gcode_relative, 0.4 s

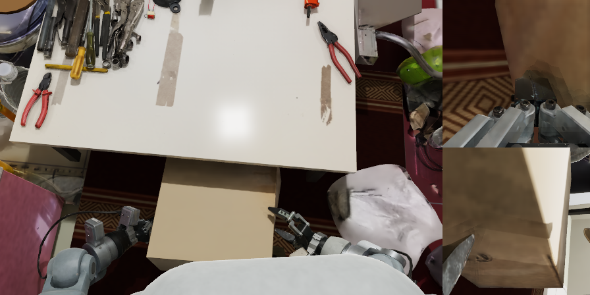R 231 -113 -115, 54 71 -45, 42 23 88, 101. L 265 179 -202, 46 -63 -62, -38 -77 51, 0. Camera 104 25 901, 31 -2 -95, -5 -100 0

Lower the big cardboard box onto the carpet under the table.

T1 G91 G1 X40.8 Y-7.0 Z-19.1 A0.2 B2.8 C0.2 S101.4
T2 G91 G1 X42.0 Y-4.9 Z-15.1 A0.3 B0.8 C0.2 S0.0
